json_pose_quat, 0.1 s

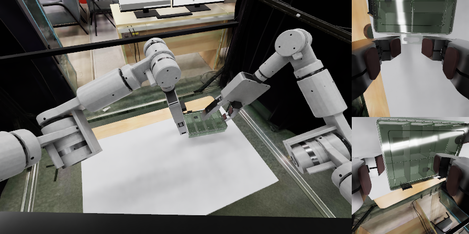R 596 -189 85, 4 43 -90, -18 89 41, 101. L 558 -31 64, 14 -20 -97, -97 -24 -9, 40. Base. Head 0 50. Camera 60 -1 737, 64 0 -77, 1 -100 1
{"right": {"position": [0.596, -0.189, 0.085], "rotation": [0.041, -0.083, 0.972, 0.216], "gripper": 0.101}, "left": {"position": [0.558, -0.031, 0.064], "rotation": [0.034, 0.779, -0.615, 0.119], "gripper": 0.040}, "base": [0.000, 0.000, 0.000], "head": [0.000, 0.872]}

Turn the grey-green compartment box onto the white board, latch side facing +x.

{"right": {"position": [0.606, -0.195, 0.085], "rotation": [0.037, -0.113, 0.969, 0.217]}, "left": {"position": [0.559, -0.040, 0.064], "rotation": [0.031, 0.797, -0.591, 0.121], "gripper": 0.039}, "base": [0.000, 0.000, -0.001], "head": [0.000, 0.870]}
